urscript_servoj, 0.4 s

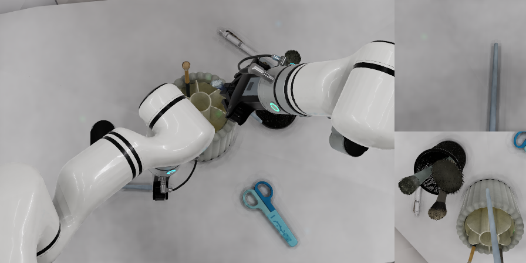R joints 54 102 -99 -102 -135 -97 1, 409 -42 251, 39 32 -86, -81 56 -16, 6. L joints -72 -114 135 46 121 78 40, 349 81 44, 3 11 -99, 99 -11 2, 17. Camera 96 49 1029, 32 -5 -95, -14 -99 0
servoj([0.9400, 1.7787, -1.7364, -1.7842, -2.3588, -1.7006, 0.0211]) # right
rq_move(229) # right
servoj([-1.2634, -1.9957, 2.3568, 0.8040, 2.1078, 1.3597, 0.6960]) # left
rq_move(185) # left

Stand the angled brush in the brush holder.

servoj([0.7882, 1.8546, -1.6879, -1.8060, -2.4860, -1.4844, 0.0964]) # right
rq_move(255) # right
servoj([-1.3169, -2.0524, 2.3763, 0.7186, 2.1155, 1.3647, 0.7352]) # left
rq_move(181) # left
